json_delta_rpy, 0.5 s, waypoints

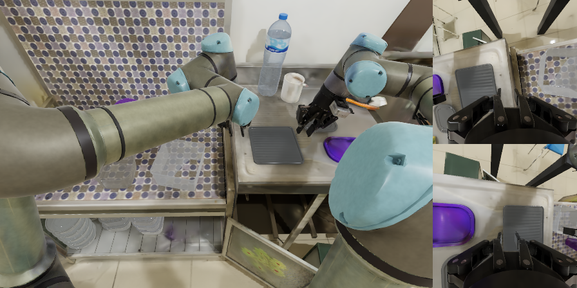R 619 -229 223, -5 25 -97, -17 95 26, 36. L 581 -2 217, 1 -25 -97, -1 97 -25, 35. Camera 3 -8 773, 67 9 -73, 15 -99 2

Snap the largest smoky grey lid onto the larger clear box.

{"right": {"position": {"x": 0.0, "y": 0.5, "z": -0.3}, "rotation": {"roll": -0.3, "pitch": -0.9, "yaw": -0.1}, "grip": 0.40}, "left": {"position": {"x": 3.3, "y": -55.1, "z": 10.0}, "rotation": {"roll": -0.8, "pitch": 0.5, "yaw": 9.7}}}
